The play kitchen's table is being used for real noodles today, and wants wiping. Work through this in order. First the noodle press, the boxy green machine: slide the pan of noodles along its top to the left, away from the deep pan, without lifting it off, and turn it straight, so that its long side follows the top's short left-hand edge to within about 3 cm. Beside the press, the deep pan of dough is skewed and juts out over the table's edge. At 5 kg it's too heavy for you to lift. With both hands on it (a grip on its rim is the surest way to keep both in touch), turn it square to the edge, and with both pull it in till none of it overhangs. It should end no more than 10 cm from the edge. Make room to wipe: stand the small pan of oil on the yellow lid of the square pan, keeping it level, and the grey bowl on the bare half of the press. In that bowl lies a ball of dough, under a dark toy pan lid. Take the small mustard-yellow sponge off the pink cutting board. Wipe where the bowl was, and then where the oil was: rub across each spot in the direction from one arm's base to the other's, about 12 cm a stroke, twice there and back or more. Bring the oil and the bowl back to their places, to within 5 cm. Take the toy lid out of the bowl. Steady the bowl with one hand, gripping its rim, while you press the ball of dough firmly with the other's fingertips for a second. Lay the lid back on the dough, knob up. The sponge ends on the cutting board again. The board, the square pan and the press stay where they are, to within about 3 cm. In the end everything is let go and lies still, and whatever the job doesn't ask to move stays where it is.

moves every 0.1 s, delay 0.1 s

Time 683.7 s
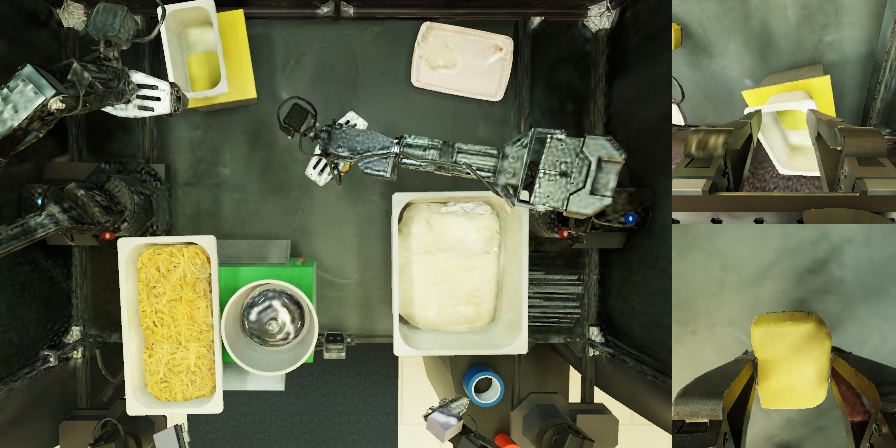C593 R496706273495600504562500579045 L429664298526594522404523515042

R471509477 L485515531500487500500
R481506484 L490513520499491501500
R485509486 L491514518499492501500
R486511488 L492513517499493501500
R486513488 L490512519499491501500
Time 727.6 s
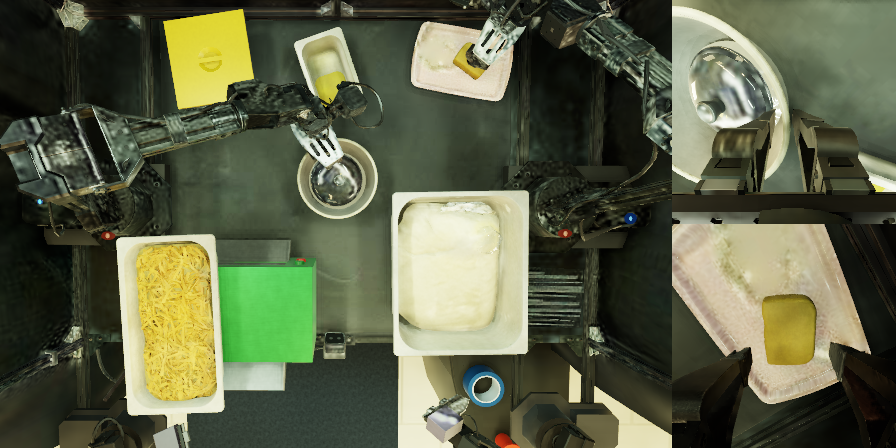C593 R576699328490599505561502579062 L490704277510598481447521582033

L499499501501500500505
L498483504
L497468506
L503461499504504500500
L510461492507508501500
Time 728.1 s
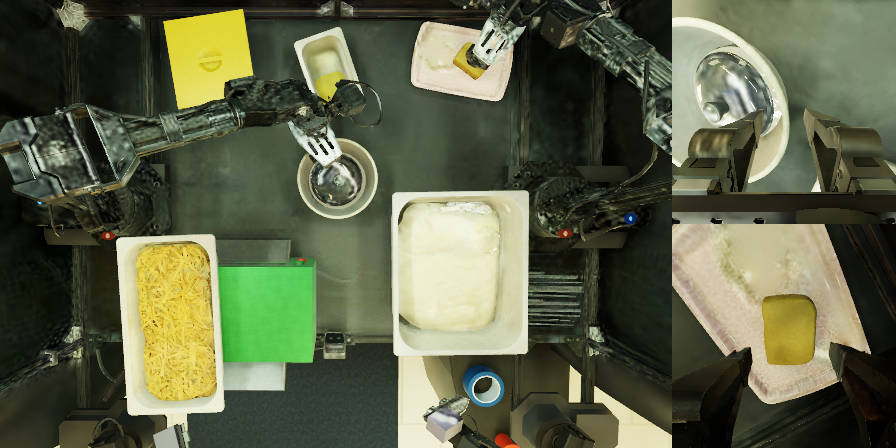C593 R576699328490599505561502579062 L488698278508598481447520583038

L515475481509511502508
L519486472509512502508
L518497472509512502505
L515503477508510503500
L513503483507507502500
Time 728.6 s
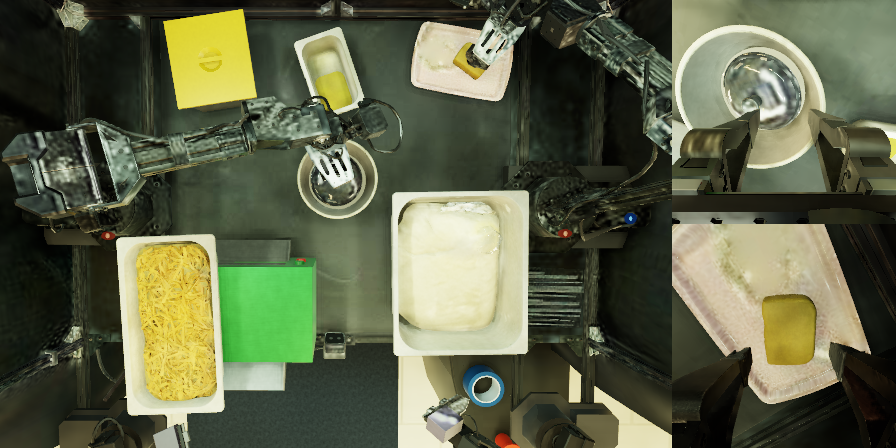C593 R576699328490599505561502579062 L495692268502600491462509592045

L509502490505504501500
L507502492504504501500
L507501493504503501500
L507501492504503501500
L508500490503503501500
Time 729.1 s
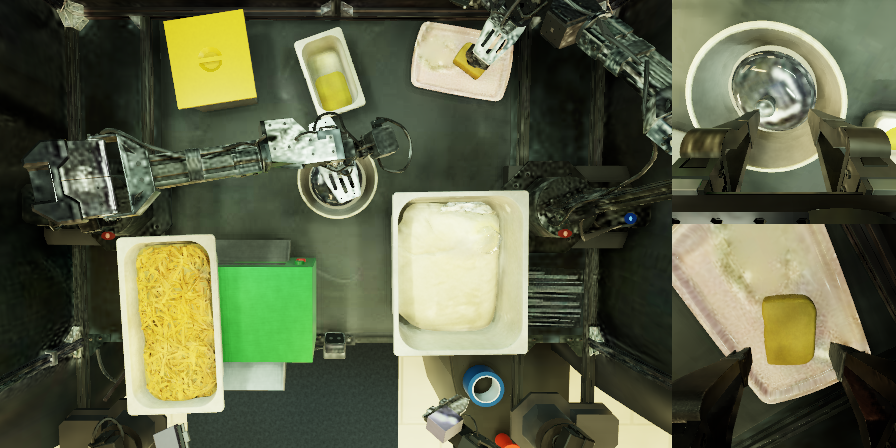C593 R576699328490599505561502579062 L497693265500600496467503594045

L507501491503504501500
L507501491503503501500
L507501493504503500500
L505500495503502500500
L504499497
